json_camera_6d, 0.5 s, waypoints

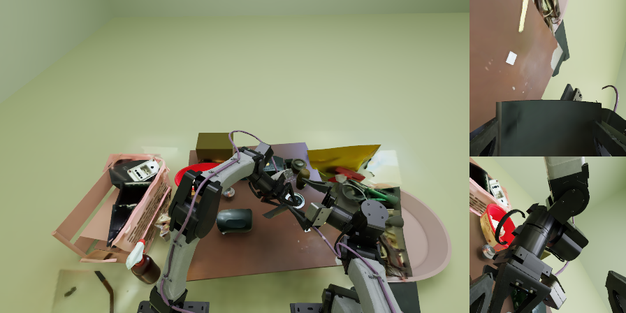R 185 112 653, -79 -45 43, 35 -89 -29, 89. L 179 160 770, 73 66 18, 42 -24 -88, 68. Camera 818, -1 -70 -72
{"right": {"position": [0.185, 0.112, 0.653], "rotation": [-0.509, 0.075, -0.857, 0.352, -0.891, -0.287], "gripper": 0.089}, "left": {"position": [0.179, 0.160, 0.770], "rotation": [0.535, -0.715, 0.450, 0.422, -0.236, -0.876], "gripper": 0.068}}

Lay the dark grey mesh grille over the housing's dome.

{"right": {"position": [0.186, 0.113, 0.655], "rotation": [-0.508, 0.055, -0.860, 0.363, -0.891, -0.271], "gripper": 0.090}, "left": {"position": [0.176, 0.119, 0.750], "rotation": [0.288, -0.545, 0.787, 0.443, -0.653, -0.614], "gripper": 0.063}}
